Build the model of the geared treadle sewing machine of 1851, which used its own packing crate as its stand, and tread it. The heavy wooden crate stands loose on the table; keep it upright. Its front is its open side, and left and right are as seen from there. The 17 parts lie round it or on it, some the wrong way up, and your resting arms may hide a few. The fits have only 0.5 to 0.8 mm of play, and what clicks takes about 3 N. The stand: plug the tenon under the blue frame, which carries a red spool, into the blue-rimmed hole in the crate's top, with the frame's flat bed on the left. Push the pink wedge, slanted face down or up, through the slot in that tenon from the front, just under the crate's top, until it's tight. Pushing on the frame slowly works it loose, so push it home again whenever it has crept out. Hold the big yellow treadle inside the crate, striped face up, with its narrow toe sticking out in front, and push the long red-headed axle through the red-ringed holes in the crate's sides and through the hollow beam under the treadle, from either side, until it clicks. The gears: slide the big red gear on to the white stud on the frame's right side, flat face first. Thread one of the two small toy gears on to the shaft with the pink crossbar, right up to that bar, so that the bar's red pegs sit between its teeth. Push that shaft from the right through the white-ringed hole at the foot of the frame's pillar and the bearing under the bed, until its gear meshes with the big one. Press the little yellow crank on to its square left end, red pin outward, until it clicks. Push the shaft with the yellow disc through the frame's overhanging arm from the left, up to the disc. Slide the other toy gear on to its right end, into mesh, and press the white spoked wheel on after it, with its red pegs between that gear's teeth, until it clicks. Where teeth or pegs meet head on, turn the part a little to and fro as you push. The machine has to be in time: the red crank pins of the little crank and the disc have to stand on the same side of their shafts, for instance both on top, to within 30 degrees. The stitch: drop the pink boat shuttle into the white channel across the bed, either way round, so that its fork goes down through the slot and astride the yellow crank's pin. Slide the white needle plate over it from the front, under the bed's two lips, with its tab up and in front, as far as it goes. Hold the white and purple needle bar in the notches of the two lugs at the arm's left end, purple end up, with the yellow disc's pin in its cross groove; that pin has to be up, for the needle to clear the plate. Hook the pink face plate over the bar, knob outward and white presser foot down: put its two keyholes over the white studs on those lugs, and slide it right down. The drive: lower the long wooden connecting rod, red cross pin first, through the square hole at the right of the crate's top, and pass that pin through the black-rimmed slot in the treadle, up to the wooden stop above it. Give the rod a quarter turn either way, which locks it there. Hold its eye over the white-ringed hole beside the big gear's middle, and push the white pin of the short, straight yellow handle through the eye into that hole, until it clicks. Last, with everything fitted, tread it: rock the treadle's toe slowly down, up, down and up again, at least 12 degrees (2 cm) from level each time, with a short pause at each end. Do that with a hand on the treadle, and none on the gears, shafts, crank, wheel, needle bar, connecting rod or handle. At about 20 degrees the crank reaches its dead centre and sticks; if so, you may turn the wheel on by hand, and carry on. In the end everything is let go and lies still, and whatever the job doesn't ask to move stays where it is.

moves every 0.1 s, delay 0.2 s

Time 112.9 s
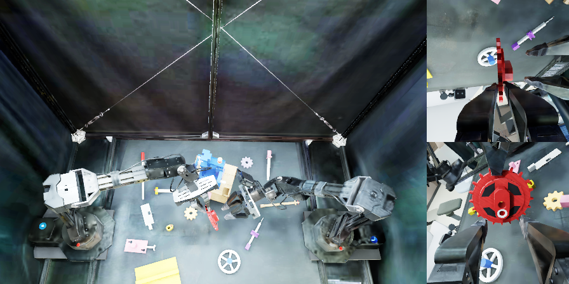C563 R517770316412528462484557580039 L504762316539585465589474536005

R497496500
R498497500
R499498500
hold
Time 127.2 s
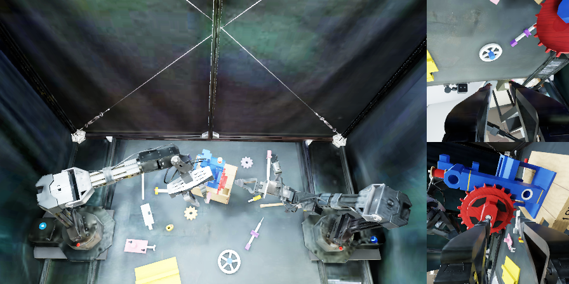C563 R529764346407513536524593528032 L499753320539586466590474536020

R515507531528501467500
R516506529527499467500
R519504527525496466500
R520503525523495465500
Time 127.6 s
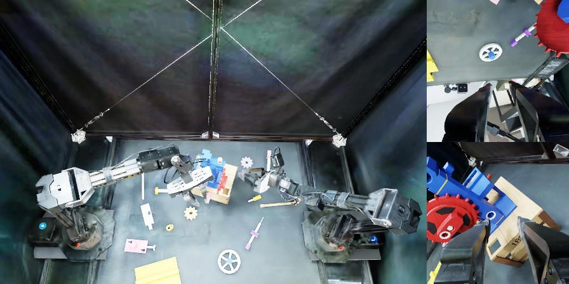C563 R535769356417532546556559559032 L499753320539586466590474536020

R520501522521492465500
R520501519518489465500
R520501519516487465500
R521500519516485465500
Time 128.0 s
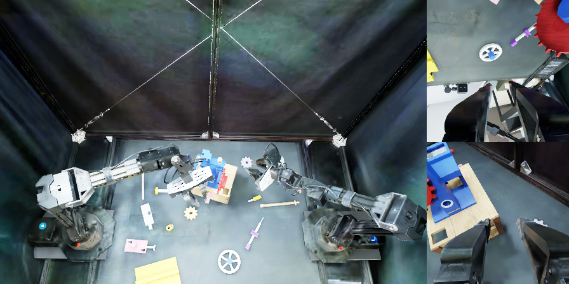C563 R543771364431551552564508577032 L499753320539586466590474536020

R519503518514481464500
R518506517512478463500
R516507516507477465500
R515506515505475467500
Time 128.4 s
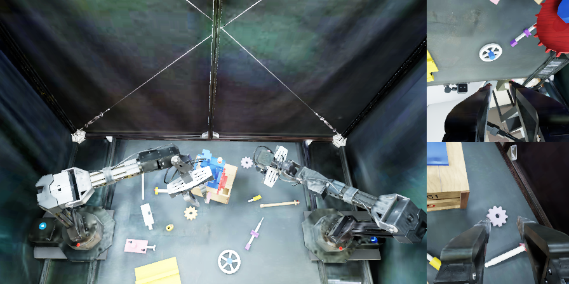C563 R551773370447568551537465586032 L499753320539586466590474536020

R514506516503473469500
R513506516502472470500
R512508517499471472500
R510509518498469473500
